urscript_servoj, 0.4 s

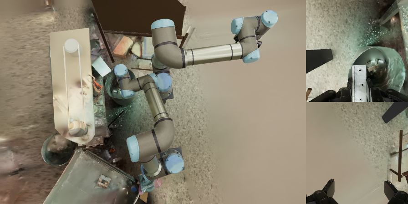R joints -91 -89 87 -88 -90 -55, -499 -388 831, 0 0 -100, 82 -58 0, 88. L joints 11 -66 96 -120 -91 22, 243 -313 578, 0 0 -100, 98 -18 0, 25. Camera 112 84 2060, -2 -16 -99, -99 13 0
servoj([-1.5868, -1.5612, 1.5149, -1.5409, -1.5743, -0.9530]) # right
rq_move(0) # right
servoj([0.1915, -1.1509, 1.6804, -2.1020, -1.5824, 0.3868]) # left
rq_move(181) # left

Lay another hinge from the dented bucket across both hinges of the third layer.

servoj([0.2219, -1.4496, 1.8477, -1.9744, -1.5824, 0.4580]) # left
rq_move(254) # left
